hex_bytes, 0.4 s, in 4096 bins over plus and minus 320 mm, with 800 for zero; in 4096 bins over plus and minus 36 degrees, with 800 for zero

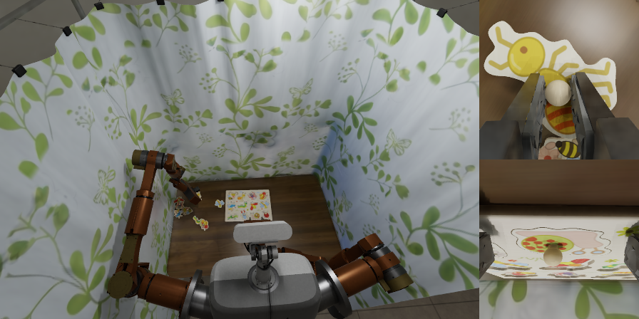R 76 1274 534, -2 71 71, -100 0 -3, 66. L -297 1212 658, 24 95 19, 63 0 -78, 11. Camera 1298, -2 78 62, 100 2 0

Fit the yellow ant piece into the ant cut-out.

8008008008008008003AD80F7FE7EC8078187E4FFF
